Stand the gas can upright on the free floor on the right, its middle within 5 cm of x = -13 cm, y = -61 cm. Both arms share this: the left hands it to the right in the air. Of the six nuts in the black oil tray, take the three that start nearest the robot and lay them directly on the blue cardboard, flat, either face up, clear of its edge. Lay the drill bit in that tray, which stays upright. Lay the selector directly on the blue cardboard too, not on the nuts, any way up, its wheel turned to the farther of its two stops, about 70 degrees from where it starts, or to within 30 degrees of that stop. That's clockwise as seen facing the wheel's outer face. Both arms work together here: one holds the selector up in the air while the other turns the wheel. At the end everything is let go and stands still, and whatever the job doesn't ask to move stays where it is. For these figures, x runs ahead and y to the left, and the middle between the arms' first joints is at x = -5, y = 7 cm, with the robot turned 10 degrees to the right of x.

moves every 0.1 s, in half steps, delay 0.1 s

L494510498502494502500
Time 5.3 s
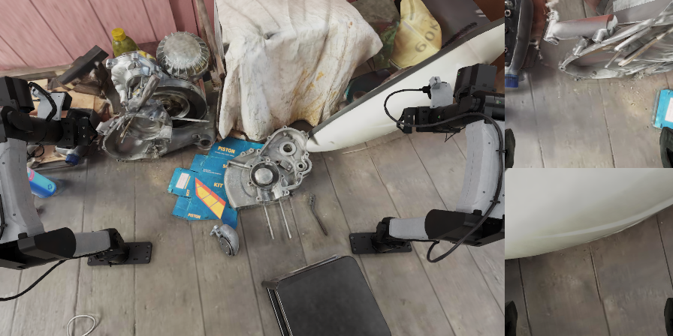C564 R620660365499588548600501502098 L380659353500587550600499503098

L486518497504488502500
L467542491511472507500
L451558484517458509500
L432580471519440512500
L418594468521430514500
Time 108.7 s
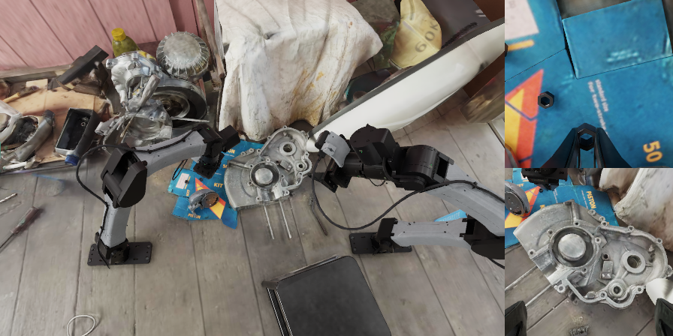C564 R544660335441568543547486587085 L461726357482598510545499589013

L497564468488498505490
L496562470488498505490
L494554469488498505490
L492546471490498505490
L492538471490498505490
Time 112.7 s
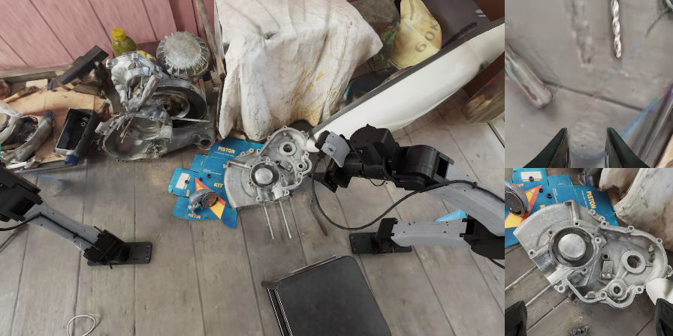C564 R544660335441568543547486587085 L296708332481598490448499586026

L405560489496484498500
L425558490496490498500
L448554492498494498500
L460550493
L479528488498500498500
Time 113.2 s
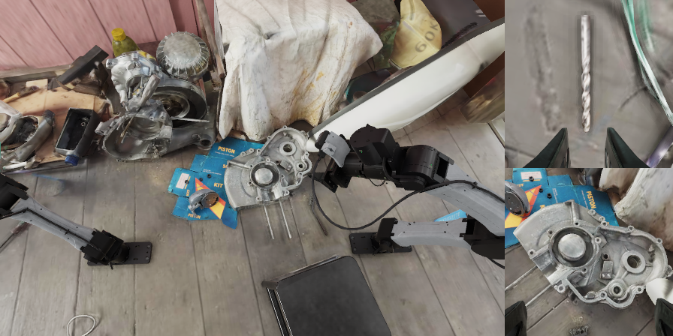C564 R544660335441568543547486587085 L280717331483598488442500581026

L487510487496502500500
L493502489
L495506492
L499510492
L499510492
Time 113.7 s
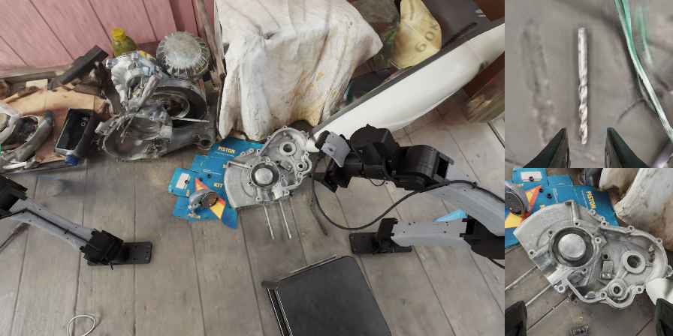C564 R544660335441568543547486587085 L278717330482598488442499582026

L499510492
L501512492
L501514490
L503514490
L503514490
L503514490
L503514490
L503514490
L503514490
L503514492
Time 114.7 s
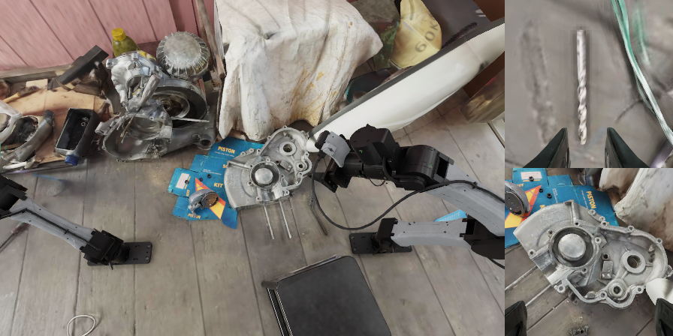C564 R544660335441568543547486587085 L278717330481597488443499582026

L502514494
L504514496
L504514498
L504512498
L504512498
L508526495498500494500
L512540495499500492500
L515562491499500488500
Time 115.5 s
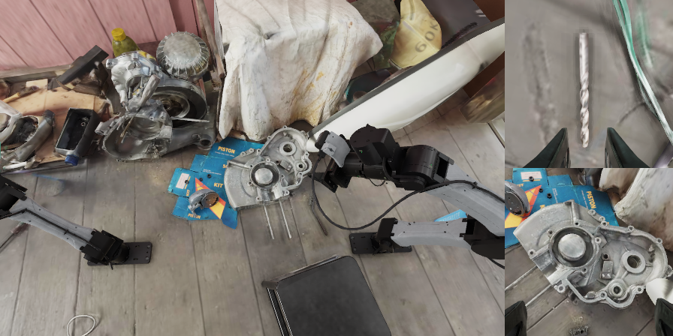C564 R544660335441568543547486587085 L278718329482598487442500582026

L515574493499502488500
L513580493501502488500
L515582491501502488500
L513574493501502488500
L512564495501502490500
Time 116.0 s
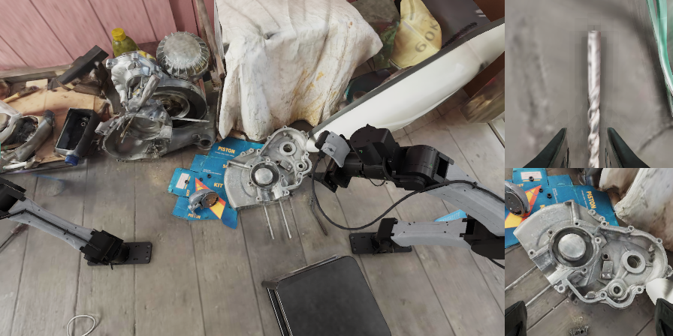C564 R544660335441568543547486587085 L278729327484598486443502582026

L510554499503502492500
L512550499503500492500
L512542499503500492500
L514546499503500492500
L518544497501500490500
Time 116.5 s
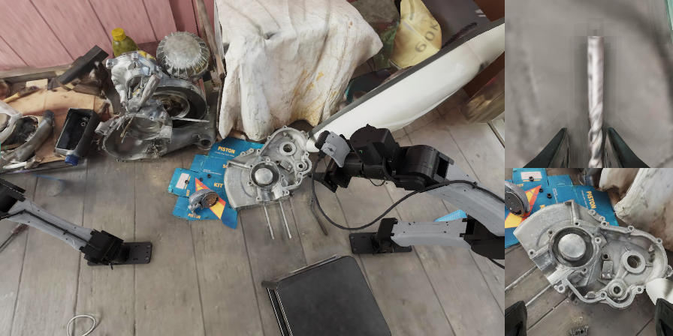C564 R544660335441568543547486587085 L277733327483598487443501582026

L522544498501500488500
L522544496501500488473
L522544496501500488473
L527544494499500486492
L527544494499500486493
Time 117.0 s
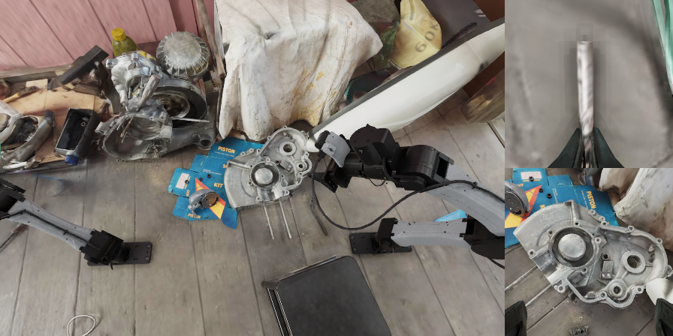C564 R544660335441568543547486587085 L276733327482598488443500582007

L527544494499500486493
L527544494499500486493
L524524502501500488493
L521502508501500492493
L525472512501500492493
L529444516
L524414528506506500493
L517390537509512509493
L534388549509528509493
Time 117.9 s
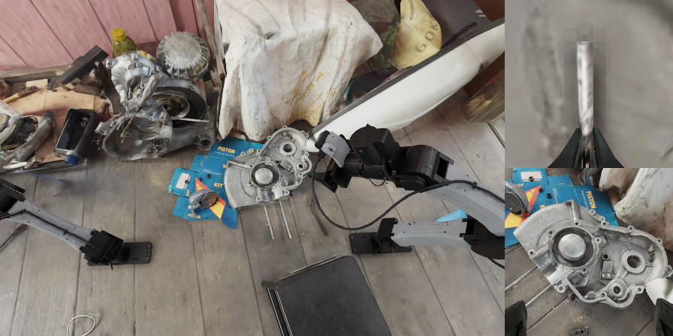C564 R544660335441568543547486587085 L282729326491598484444508582007

L548384558511544509493
L563396569511568509493
L582418575510584505493
L592438579508598501493
L594446582508604501493
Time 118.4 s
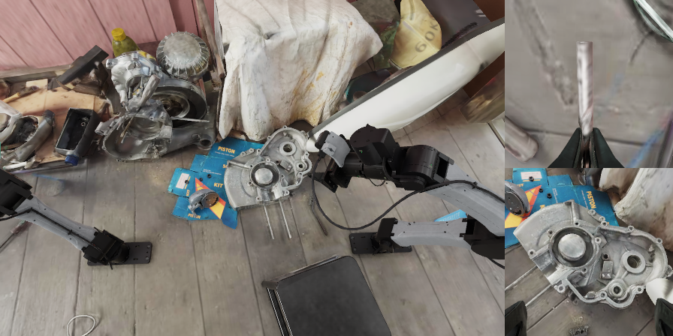C564 R544660335441568543547486587085 L294713336483598492480505598007

L594446582508608501493
L594446584508610501493
L589450587510610501493
L587456591510610501493
L583466599510610499493
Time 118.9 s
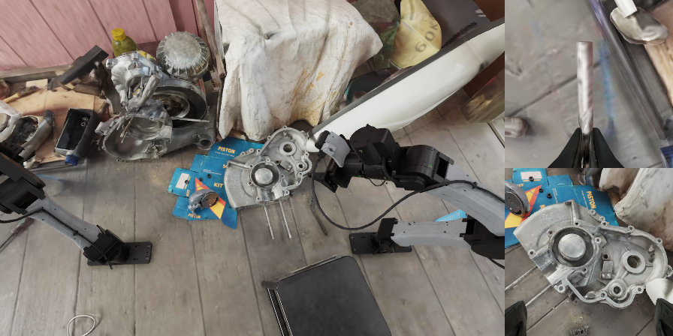C564 R544660335441568543547486587085 L309706351484599504546504589007

L578472604510610499493
L571476612512612499493
L563482619512612497493
L561502621508610495493
L563512621507610492493
